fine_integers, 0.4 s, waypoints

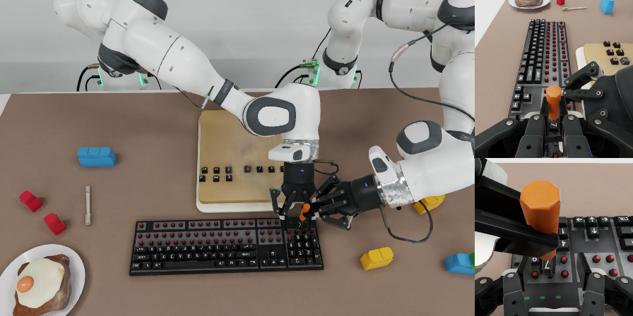R 683 148 59, 75 -3 -67, -3 -100 2, 56. L 682 162 138, -1 -82 -57, -100 1 1, 14. Camera 1059 -31 876, -58 4 -81, 4 100 2
68273,14772,5880,28416,-347,12730,5568,68179,16229,13843,16308,-16376,8507,1356

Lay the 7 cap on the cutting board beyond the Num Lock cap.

68523,15346,6730,28714,-85,12675,5651,68281,16221,13893,16326,-16357,8551,0
